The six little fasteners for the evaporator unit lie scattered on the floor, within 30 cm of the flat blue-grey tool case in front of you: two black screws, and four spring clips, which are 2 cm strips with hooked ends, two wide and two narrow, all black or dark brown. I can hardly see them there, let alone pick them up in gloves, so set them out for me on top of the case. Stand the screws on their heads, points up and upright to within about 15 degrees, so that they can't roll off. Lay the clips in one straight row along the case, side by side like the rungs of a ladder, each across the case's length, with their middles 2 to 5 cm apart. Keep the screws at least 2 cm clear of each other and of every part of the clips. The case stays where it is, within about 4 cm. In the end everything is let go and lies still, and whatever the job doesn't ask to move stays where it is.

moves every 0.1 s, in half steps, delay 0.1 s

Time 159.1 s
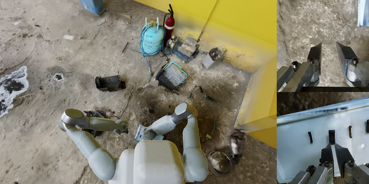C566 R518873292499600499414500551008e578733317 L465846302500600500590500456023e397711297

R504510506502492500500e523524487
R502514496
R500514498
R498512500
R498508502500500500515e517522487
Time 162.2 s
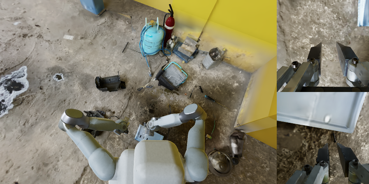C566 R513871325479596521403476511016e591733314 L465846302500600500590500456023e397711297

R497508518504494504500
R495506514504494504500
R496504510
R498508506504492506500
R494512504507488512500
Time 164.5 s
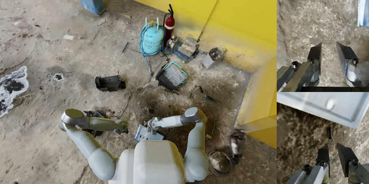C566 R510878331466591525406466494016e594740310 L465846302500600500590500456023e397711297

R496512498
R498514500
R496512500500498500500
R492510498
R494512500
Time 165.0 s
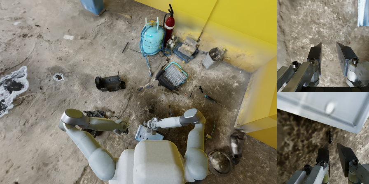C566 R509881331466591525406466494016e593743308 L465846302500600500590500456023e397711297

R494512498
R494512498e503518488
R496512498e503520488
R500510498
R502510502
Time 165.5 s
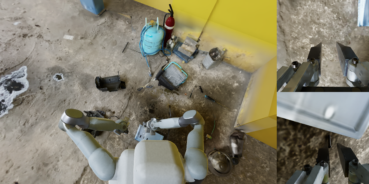C566 R508884331465590525406466494016e592746307 L465846302500600500590500456023e397711297

R500510502
R498508500
R496504498
R496504498
R496504498e506512490
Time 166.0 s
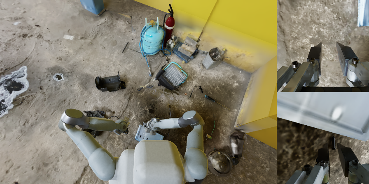C566 R508886331466591525406466494016e592748306 L465846302500600500590500456023e397711297

R496504498e505514488
R500506500
R502506502
R500500500
R500500500
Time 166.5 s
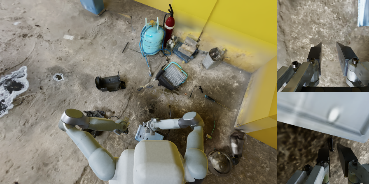C566 R507886331465590525406466494015e593749305 L465846302500600500590500456023e397711297

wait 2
R502502500
hold
R502506500500500500495
R502510500500500500495
R502508500500500500494
R502506496500500500495
R502506494500500500495
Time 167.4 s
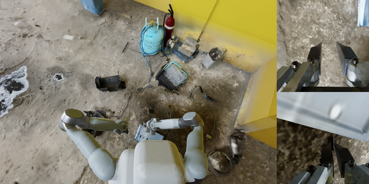C566 R507887332465590526406466494007e592750304 L465846302500600500590500456023e397711297

R500504494498500500495
R500504494
R502504494
R502504494500500500506
R502494494
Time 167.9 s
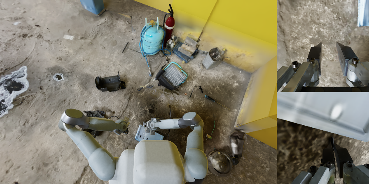C566 R507887332465590526406466494005e593750304 L465846302500600500590500456023e397711297

R502484494
R500470498
R500460504e526484499
R498466500488510499500e520490499
R496474496476522495500
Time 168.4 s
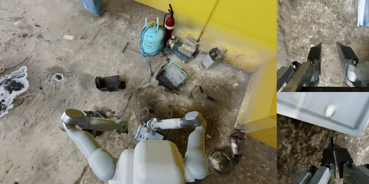C566 R508882330467591524406467496005e595748305 L465846302500600500590500456023e397711297

R492474502474526497500
R490474500474526499500
R496478498474526499500
R498480498472526501500
R498482496472528505500
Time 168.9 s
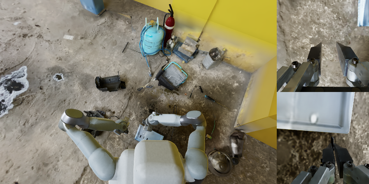C566 R508877327473596506407472526005e596747305 L465846302500600500590500456023e397711297

R502484496474528505500
R506488490474528505500
R502488490474528507500
R501490488474528509500e523520475
R503490488474528511500e525522471
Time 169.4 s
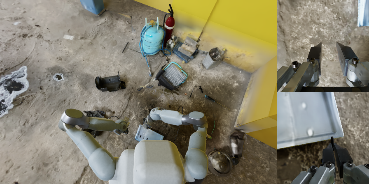C566 R508873324467594489419478554005e599748302 L465846302500600500590500456023e397711297

R503492486475530513500
R504494490477530515500
R503496488479530515500
R503496488479530515500
R501496486481528519500
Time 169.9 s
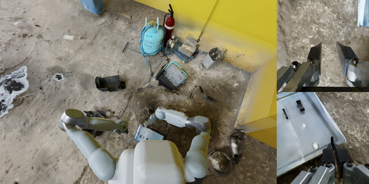C566 R508871320453586480437483575005e605752296 L465846302500600500590500456023e397711297

R503498488483530519500
R505500488481530519500
R501498488483530521500
R506502490485530523500
R505502486485530523500
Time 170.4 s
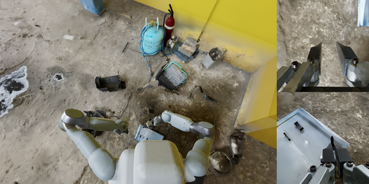C566 R507869316433572481462488591005e612757287 L465846302500600500590500456023e397711297

R505506488487530523500
R503504488489530523500
R507508488491530522500
R505506488491530524500
R505510488491530524500
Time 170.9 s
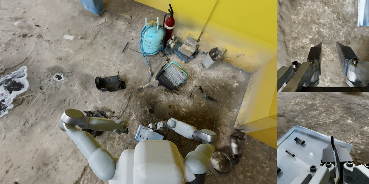C566 R506868313414551497492493599005e616763274 L465846302500600500590500456023e397711297

R508512490493532524500e495538436
R508514492495532524500e487542433
R502512492495532524500
R502514494497526520500
R504514494499522516500
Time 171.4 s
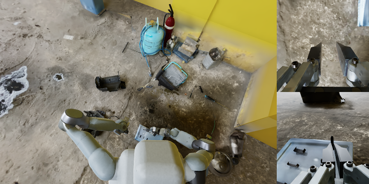C566 R507869311407530519519499598005e613772260 L465846302500600500590500456023e397711297

R504516500500512508500e476526465
R502516498e483518473
R502508508
R502506504
R500504500
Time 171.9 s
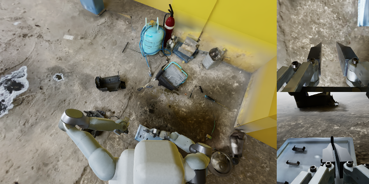C566 R508872311407525526526500596005e609777254 L465846302500600500590500456023e397711297

hold
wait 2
R498502500
R498504500
R500504500
R500504500e493508484
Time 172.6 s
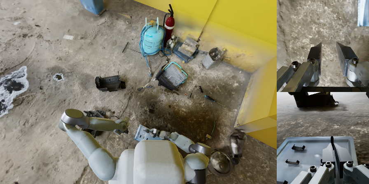C566 R507873311407525526526500596005e608777254 L465846302500600500590500456023e397711297

R500504500e493508480
R500504502
R502506502
R502506500
R500504500
